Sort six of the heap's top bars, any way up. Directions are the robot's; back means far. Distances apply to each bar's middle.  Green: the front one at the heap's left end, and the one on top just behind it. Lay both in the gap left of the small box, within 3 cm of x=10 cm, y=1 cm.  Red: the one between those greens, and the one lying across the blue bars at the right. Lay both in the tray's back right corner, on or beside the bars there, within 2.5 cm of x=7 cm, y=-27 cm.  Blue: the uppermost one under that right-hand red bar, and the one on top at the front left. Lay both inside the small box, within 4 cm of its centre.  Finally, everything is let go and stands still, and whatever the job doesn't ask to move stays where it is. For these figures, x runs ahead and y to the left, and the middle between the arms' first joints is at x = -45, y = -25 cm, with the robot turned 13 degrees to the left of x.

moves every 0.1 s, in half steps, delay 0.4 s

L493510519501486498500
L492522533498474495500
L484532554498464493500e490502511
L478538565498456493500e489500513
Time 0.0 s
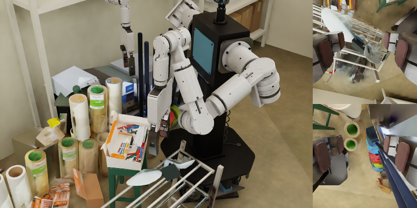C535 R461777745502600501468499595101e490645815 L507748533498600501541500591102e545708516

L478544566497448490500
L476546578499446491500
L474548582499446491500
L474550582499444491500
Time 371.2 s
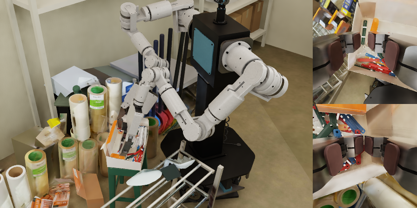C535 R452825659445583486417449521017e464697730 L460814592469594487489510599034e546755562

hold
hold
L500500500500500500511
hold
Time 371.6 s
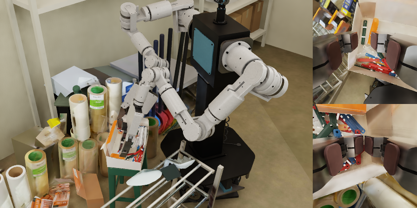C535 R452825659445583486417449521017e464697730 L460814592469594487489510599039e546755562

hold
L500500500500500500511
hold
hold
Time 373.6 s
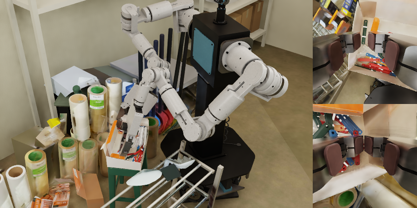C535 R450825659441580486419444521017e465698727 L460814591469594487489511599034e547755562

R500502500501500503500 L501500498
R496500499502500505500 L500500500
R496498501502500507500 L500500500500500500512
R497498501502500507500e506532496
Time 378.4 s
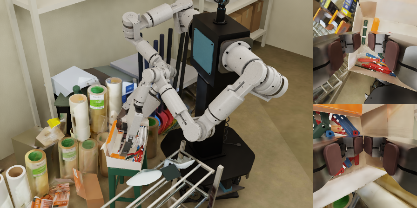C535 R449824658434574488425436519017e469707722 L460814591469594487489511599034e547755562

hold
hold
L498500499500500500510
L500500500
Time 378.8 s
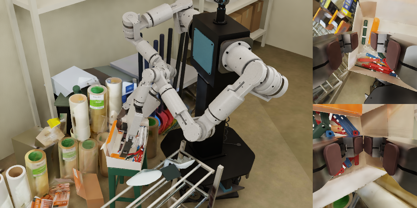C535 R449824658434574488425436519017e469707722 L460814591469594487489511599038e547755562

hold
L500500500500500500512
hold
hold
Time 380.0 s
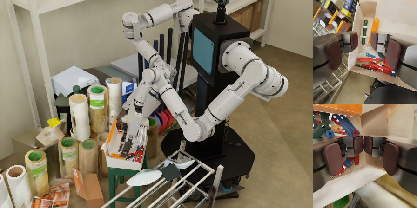C535 R449824658434574488425436519017e469707722 L460814591469594487489511599039e547755562

hold
L500498500500500500511
hold
hold
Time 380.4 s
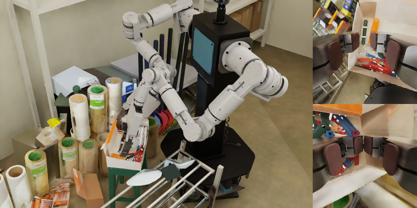C535 R449824658434574488425436519017e469707722 L460814591469594487489511599032e547755562

L500500500500500500511
hold
hold
L500500500500500500512
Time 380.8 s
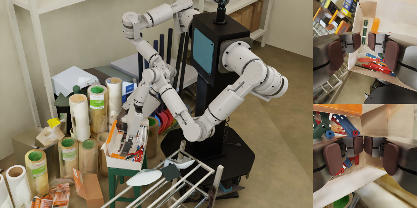C535 R449824658434574488425436519017e469707722 L460814591469594486489511599034e547755562

hold
hold
L500500500500500500510
hold
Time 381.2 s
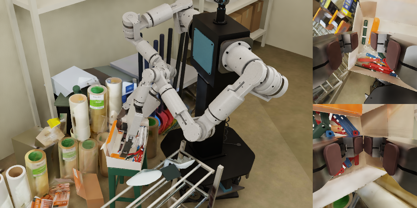C535 R449824658434574488425436519017e469707722 L460814591469594487489511599038e547755562

hold
L500500500500500500512
hold
hold
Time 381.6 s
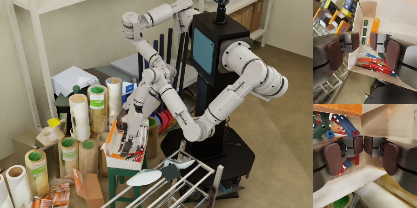C535 R449824658434574488425436519017e469707722 L460814591469594486489511599032e547755562

L500500500500500500510
R513484494496498492515
R525470490490494486515
R528472482479488469508 L500502500500500500512
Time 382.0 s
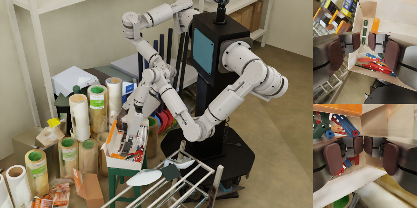C535 R449824658434574488425436519017e468706723 L460814591469594486489511599035e547755562

R532484482472484454500
R524482486469486450506
R524486487470486448500 L500500500500500500511
R515496493470492453500e502494675
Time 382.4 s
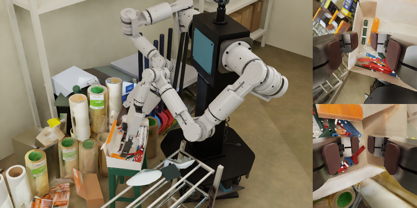C535 R454821657442579482419445519030e465702731 L460814591469594487489511599038e547755562

R506506500472500455506e515514644
R502522505484500473500 L500500500500500500511
R493532508493504489500
R502520501497500497506
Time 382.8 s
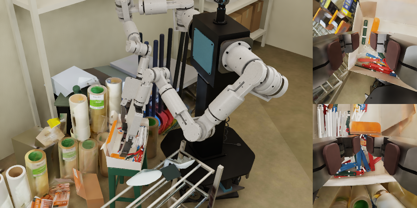C535 R462819651478588457403483515030e457697768 L460814591469594487489511599033e547755562

R501506503 L500500500500500500511
hold
R500500500500500500507
L500500500500500500511
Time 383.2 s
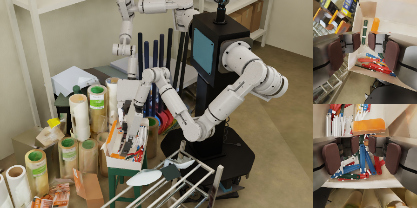C535 R463823652493585448401501515032e459700785 L460814591469594487489511599035e547755562

hold
R501500498500500500505
L500498500500500500511
hold
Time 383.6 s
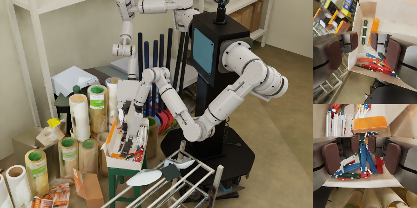C535 R463824652493585448401501515030e459701785 L460814591469594487489511599038e547755562

hold
L500500500500500500511
hold
R500500500500500500505
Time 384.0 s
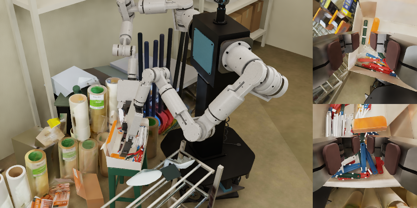C535 R463824652493585448401501515030e459701785 L460814591469594487489511599032e547755562

L501502498500500500512
hold
hold
L500500500500500500511
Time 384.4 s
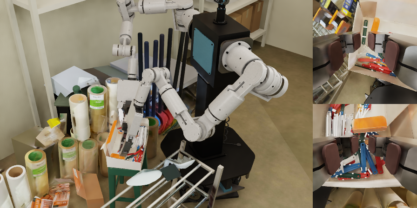C535 R463824652493585448401501515034e459701785 L460814591469594486489511599034e547755562

hold
hold
L499500502500500500511
hold
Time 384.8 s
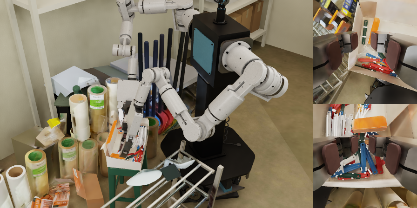C535 R463824652493585448401501515031e459701785 L460814591469594487489511599039e547755562

hold
L501500498500500500511
hold
hold
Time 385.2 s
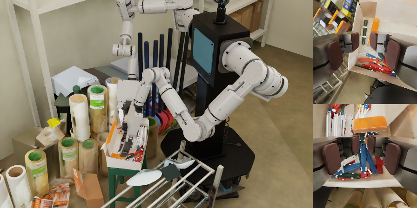C535 R463824652493585448401501515030e459701785 L460814591469594487489511599032e547755562

R500500500500500500506 L500500500500500500511
hold
hold
R499500502500500500506 L499498502500500500511
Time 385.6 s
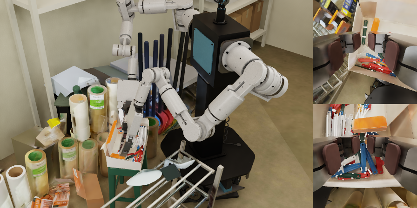C535 R463824652493585448401501515031e459701785 L460814591469594487489511599034e547755562

hold
hold
R500500500500500500505 L501500498500500500512
hold
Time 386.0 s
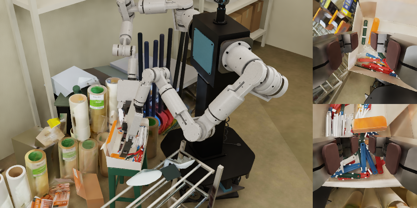C535 R463824652493585448401501515034e459701785 L460814591469594487489511599038e547755562

hold
R501500498500500500505 L499500502500500500510
hold
hold
